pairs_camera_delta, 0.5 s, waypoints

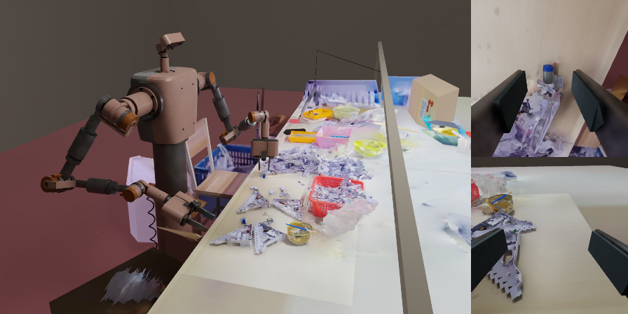R -107 241 1565, 88 44 -18, -35 33 -88, 78. L 154 59 2270, 0 94 34, -99 -4 13, 43. Camera 895, 0 -94 -34

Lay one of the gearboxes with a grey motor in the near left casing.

R: position x=+0 y=+2 z=-2 rotation rx=+0.0 ry=+0.0 rz=+0.1 | L: position x=+2 y=+39 z=+9 rotation rx=-0.1 ry=+0.9 rz=+0.3 grip=-15
